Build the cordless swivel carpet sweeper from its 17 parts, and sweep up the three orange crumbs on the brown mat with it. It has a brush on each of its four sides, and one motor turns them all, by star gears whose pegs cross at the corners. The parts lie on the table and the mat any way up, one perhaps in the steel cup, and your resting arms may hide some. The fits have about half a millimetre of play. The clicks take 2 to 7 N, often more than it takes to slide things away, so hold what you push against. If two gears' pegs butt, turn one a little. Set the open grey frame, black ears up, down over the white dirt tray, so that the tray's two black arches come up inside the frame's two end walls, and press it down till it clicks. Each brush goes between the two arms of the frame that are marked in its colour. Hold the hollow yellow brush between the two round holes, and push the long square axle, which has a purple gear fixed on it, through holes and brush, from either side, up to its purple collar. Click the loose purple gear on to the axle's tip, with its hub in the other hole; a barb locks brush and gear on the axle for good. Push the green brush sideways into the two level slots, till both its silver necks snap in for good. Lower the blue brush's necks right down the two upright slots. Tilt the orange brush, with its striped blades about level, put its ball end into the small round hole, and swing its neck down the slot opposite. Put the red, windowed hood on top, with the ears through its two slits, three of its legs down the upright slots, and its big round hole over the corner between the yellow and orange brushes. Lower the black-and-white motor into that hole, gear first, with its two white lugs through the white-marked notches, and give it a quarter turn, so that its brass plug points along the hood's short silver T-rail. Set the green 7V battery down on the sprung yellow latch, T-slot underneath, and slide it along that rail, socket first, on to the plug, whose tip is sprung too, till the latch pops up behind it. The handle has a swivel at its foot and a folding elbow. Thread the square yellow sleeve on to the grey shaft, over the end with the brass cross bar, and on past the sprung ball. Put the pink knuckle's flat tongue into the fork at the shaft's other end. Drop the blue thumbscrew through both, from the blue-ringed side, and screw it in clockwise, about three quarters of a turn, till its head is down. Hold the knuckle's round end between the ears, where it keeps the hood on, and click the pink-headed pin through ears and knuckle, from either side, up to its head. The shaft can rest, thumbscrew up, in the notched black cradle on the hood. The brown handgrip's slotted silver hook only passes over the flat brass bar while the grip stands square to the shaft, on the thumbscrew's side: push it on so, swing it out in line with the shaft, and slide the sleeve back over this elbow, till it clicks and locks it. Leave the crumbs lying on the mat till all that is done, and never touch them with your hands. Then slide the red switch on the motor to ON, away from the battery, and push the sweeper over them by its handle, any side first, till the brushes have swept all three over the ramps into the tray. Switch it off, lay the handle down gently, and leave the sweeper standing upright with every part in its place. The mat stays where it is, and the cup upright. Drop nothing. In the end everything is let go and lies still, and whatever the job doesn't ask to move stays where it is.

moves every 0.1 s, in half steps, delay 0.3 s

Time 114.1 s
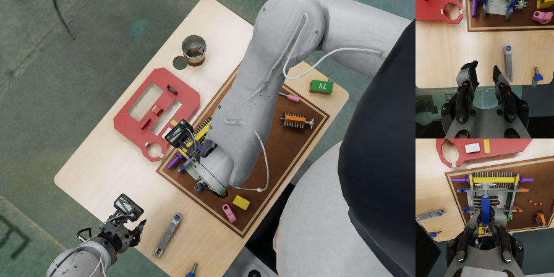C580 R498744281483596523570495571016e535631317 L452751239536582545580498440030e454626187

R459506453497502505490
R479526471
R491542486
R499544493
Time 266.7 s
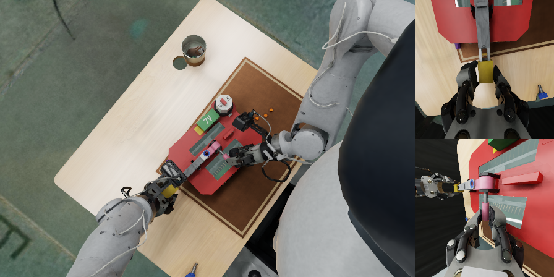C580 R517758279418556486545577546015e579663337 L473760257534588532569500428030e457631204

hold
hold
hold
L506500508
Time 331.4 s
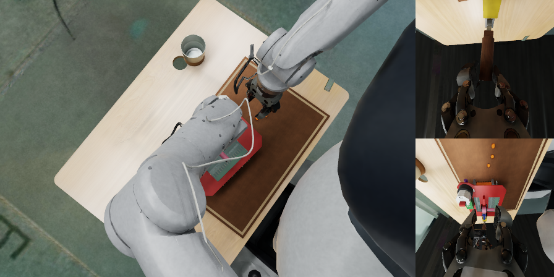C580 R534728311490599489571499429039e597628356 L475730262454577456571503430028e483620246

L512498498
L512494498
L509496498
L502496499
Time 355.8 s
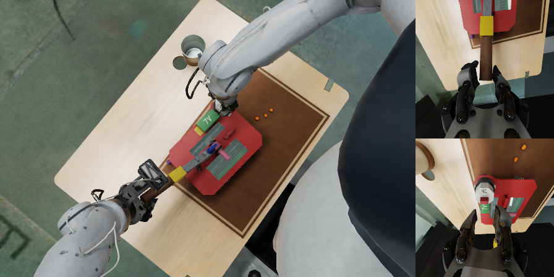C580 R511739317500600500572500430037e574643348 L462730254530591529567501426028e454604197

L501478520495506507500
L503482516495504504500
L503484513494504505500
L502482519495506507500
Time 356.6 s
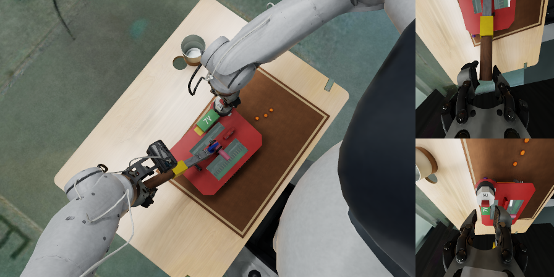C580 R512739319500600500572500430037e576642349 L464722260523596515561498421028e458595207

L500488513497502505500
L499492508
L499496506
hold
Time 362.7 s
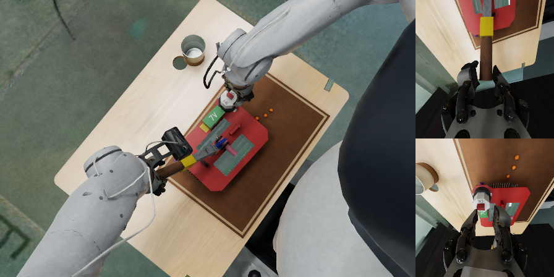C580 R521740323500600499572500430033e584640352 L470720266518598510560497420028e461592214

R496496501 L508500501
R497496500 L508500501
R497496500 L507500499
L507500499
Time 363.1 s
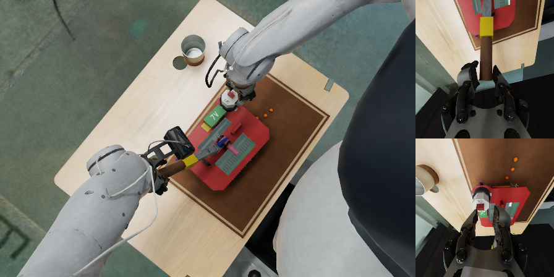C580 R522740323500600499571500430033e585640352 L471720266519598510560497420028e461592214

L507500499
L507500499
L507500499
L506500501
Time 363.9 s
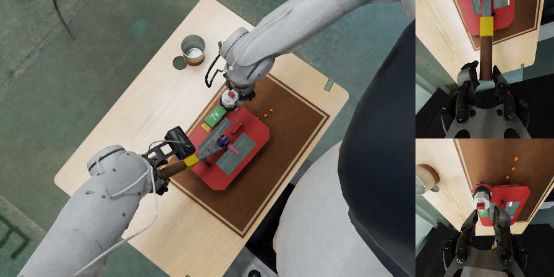C580 R522739323500600500572500430033e585640352 L472719266519598510559497420028e461592214

hold
hold
hold
hold
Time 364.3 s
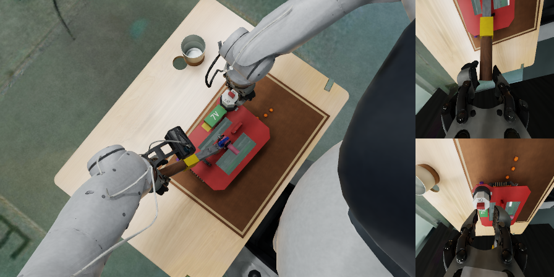C580 R522739323500600500572500430033e585640352 L472719266519598510559497420028e461592214

hold
hold
hold
hold
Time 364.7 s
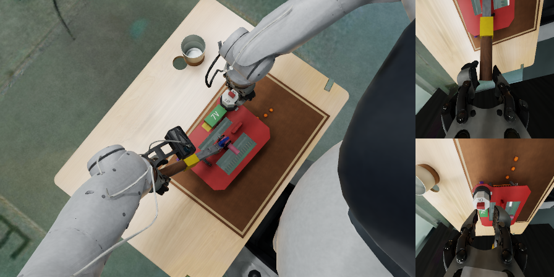C580 R522739323500600500571500430033e585640352 L472719266519598510559497420028e461592214

hold
hold
hold
hold
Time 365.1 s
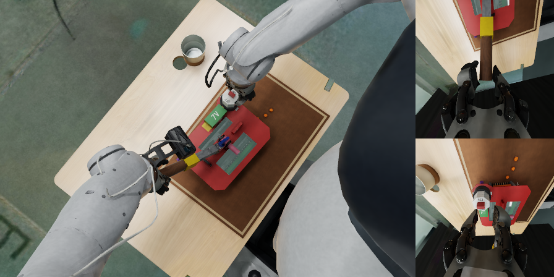C580 R522739323500600500571500430033e585640352 L472719266519598510559497420028e461592214

hold
hold
hold
hold
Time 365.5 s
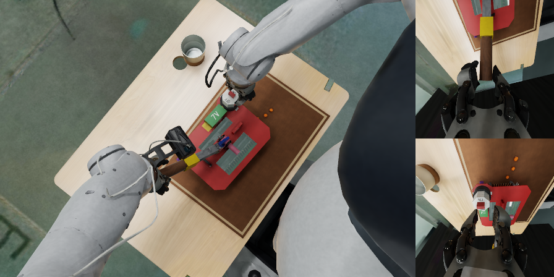C580 R522739323500600500571500430033e585640352 L472719266519598510559497420028e461592214

hold
hold
hold
hold
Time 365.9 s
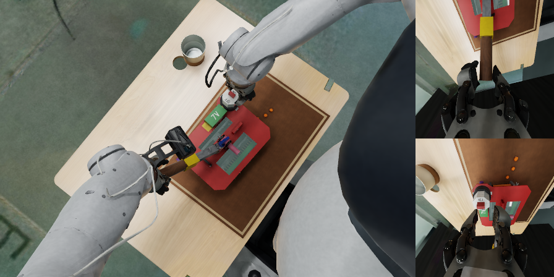C580 R522739323500600500571500430033e585640352 L472720266519598510559497420028e461592214

hold
hold
hold
hold
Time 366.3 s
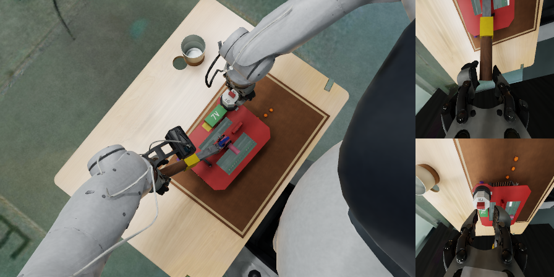C580 R522739323500600500571500430033e585640352 L472720266519598510559497420028e461592214

hold
hold
hold
hold
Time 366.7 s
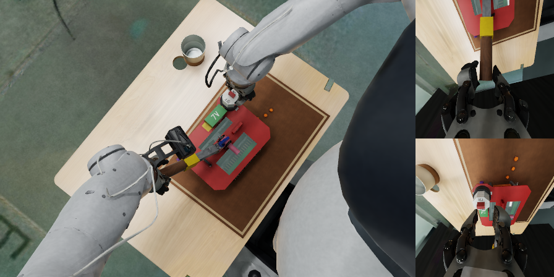C580 R522739323500600500571500430033e585640352 L472720266519598510559497420028e461592214

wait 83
L505500503501502502500
L509500505504504502500
L515500509504506502500
L518500509504506502500
L519500510504506502500
L518500509506504501500
L518498509506504501500
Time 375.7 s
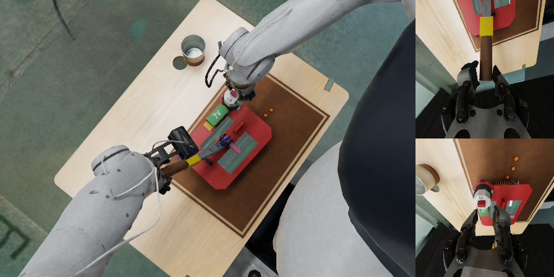C580 R522739323500600500571500430033e585640352 L473720267518598512558499418028e462592214

L518498509504506502500
L512498506
L507500502
hold
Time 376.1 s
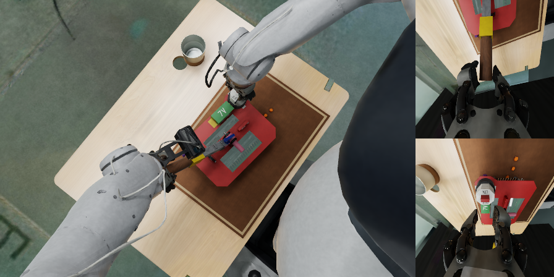C580 R522739323500600500571500430033e585640352 L476720269517598515555503417028e462592215

hold
hold
hold
hold
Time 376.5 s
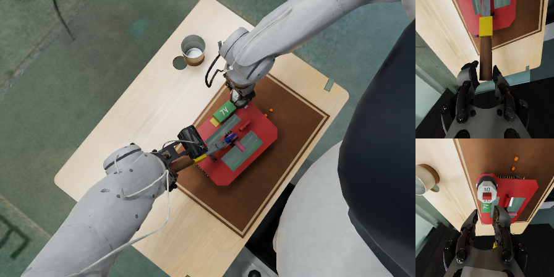C580 R522739323500600500571500430033e585640352 L477720269516598515554504416028e462592215

hold
hold
hold
hold
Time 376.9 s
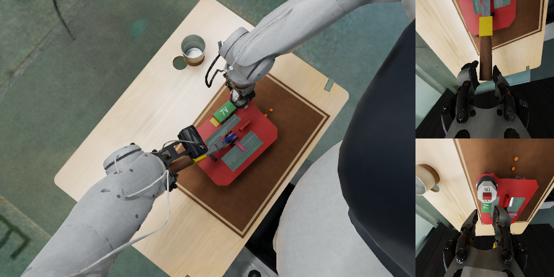C580 R522739323500600500571500430033e585640352 L477720269516598515554504416028e462592215

hold
hold
hold
hold
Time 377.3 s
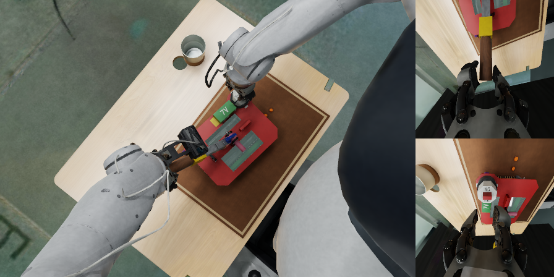C580 R522739323500600500571500430033e585640352 L477720269516598515554504416028e462592215

hold
hold
hold
hold
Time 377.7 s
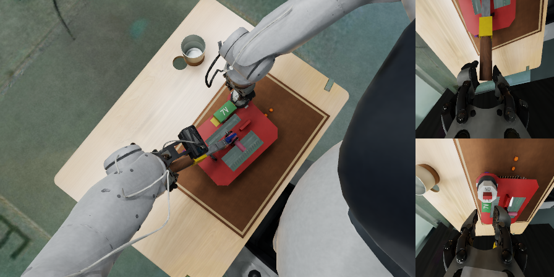C580 R522739323500600500571500430033e585640352 L477720269516598515554504416028e462592216

hold
hold
hold
hold
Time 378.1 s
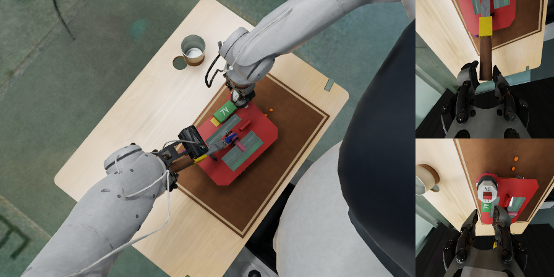C580 R522739323500600500571500430033e585640352 L477720269516598515554504416028e462592216

hold
hold
hold
hold
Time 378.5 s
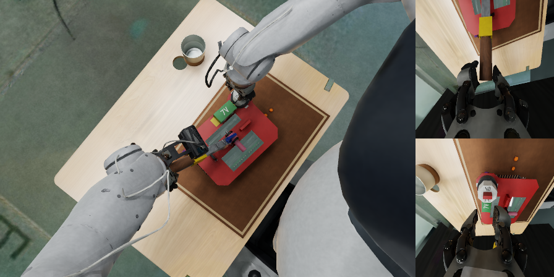C580 R522739323500600500571500430033e585640352 L477720269516598515554504416028e462592216

hold
hold
hold
hold
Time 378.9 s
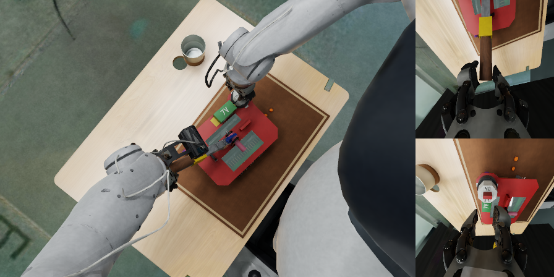C580 R522739323500600500571500430033e585640352 L477720269516598515554504416028e462592216

hold
hold
hold
hold
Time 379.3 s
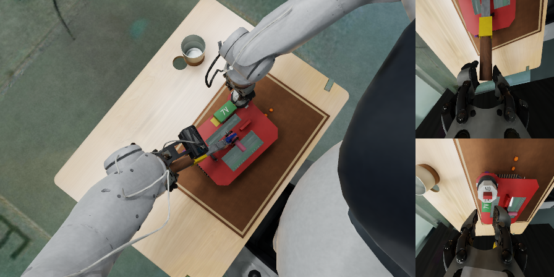C580 R522739323500600500571500430033e585640352 L477720269516598515554504416028e462592216

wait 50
R512502508 L507498505
R524502517500502500500 L513498510
R532502520 L520498515
R532500520 L523500515
R530500522500502500500 L523500512
R530500522 L523500512
R530500522 L523500512
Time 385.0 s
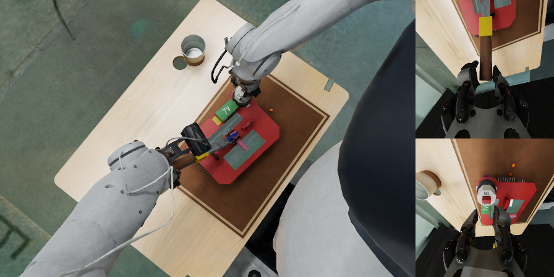C580 R526739326500600500571500429033e590639353 L479719271516598515554504416028e463592217

R530500522500502500500 L524500514
R530500522 L524500514
R532500520 L524500514
R532500520500502500500 L523500512
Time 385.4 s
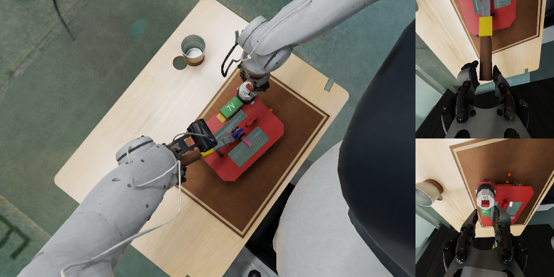C580 R531739329499600499570500429033e595638354 L482719273516598515554504416028e464592219

R530500522 L523500512
R530500522 L523502512
R530500522502502499500 L524502514
R532500520 L521500514
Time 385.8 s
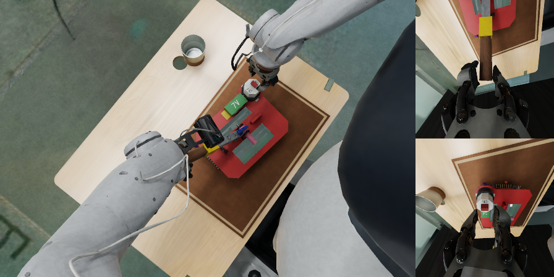C580 R537740333499600499569500428033e601636355 L485719275516598515554504416028e465593221

R529500520499502498500 L521500514
R519500513 L513500510
R508500509 L516500510
L517500512
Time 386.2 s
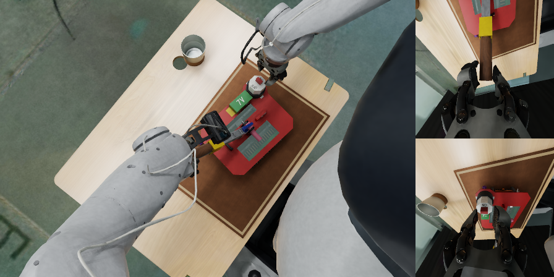C580 R543740337500600500569500427033e607634354 L489719277516598515554504416028e466593223

L521500514
L517500512
L515500509
L515500509
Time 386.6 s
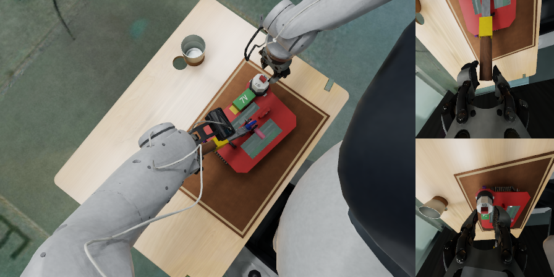C580 R546740339500600499568499427033e609634354 L492719279516598515554504416028e467594225

L516500510
L516500510
L511500507
L507500505
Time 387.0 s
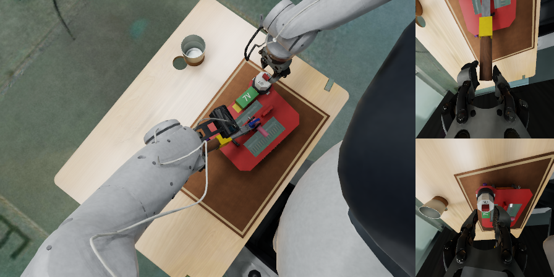C580 R546740339500600499568499427033e609634354 L494719281516598515554504416028e467594227

L505500503
L505498503
L504500502
hold
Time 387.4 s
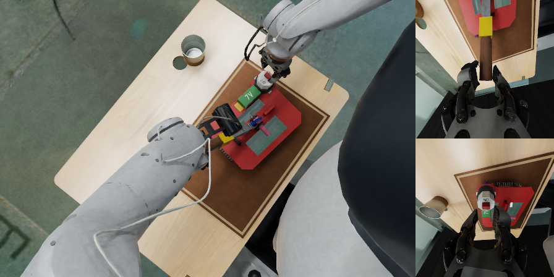C580 R546740339500600499568499427033e609634354 L495719282516598515554504416028e468595228

hold
hold
hold
hold
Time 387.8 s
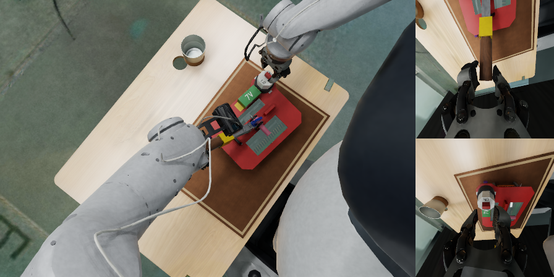C580 R546740339500600499568499427033e609634354 L495719282516598515554504416028e468595228

hold
hold
hold
hold
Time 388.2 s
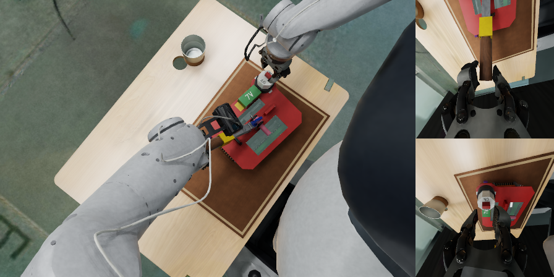C580 R546740339500600499568499427033e609634354 L495720282516598515554504416028e468595228

hold
hold
hold
hold
